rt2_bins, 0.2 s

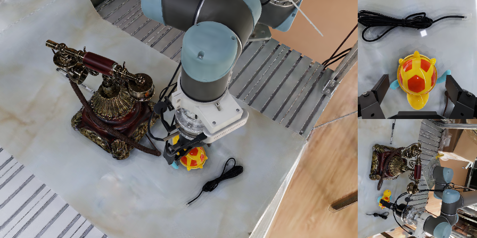R 496 197 43, 0 0 -100, 94 -34 -1, 88. Camera 767 332 750, -40 -27 -87, -60 80 3

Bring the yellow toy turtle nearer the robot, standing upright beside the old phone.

0 128 128 145 128 128 128 0
